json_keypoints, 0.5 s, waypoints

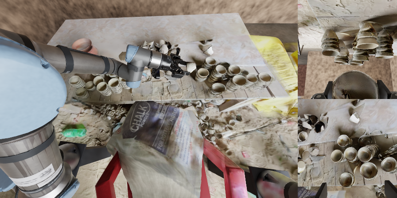R 472 -434 375, 40 32 -86, 9 -95 -31, 87. L 519 -103 169, 12 -92 -37, 99 13 -1, 69. Camera 138 39 584, 40 10 -91, 11 -99 -6
{"right": {"points": [423.3, -472.4, 478.0, 466.7, -383.5, 391.7, 476.6, -484.7, 358.6]}, "left": {"points": [504.6, 7.7, 213.7, 562.8, -97.0, 168.4, 474.2, -108.4, 169.0]}}

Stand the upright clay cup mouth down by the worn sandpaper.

{"right": {"points": [530.2, -301.8, 323.1, 530.1, -174.2, 291.2, 542.1, -240.6, 207.3]}, "left": {"points": [504.6, 7.7, 213.4, 542.8, -99.6, 168.4, 494.2, -105.8, 168.7]}}
